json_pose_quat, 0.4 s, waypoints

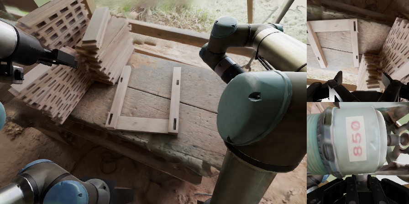R 366 -308 310, -81 -59 -1, 38 -54 75, 24. L 381 359 437, 49 -1 -87, 2 100 -1, 87. Camera 78 -7 763, 50 14 -86, 15 -99 -7
{"right": {"position": [0.366, -0.308, 0.310], "rotation": [0.471, 0.707, -0.076, -0.521], "gripper": 0.024}, "left": {"position": [0.381, 0.359, 0.437], "rotation": [0.251, 0.009, 0.968, -0.005], "gripper": 0.087}}

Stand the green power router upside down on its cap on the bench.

{"right": {"position": [0.365, -0.309, 0.314], "rotation": [0.506, 0.700, -0.123, -0.489], "gripper": 0.000}, "left": {"gripper": 0.088}}
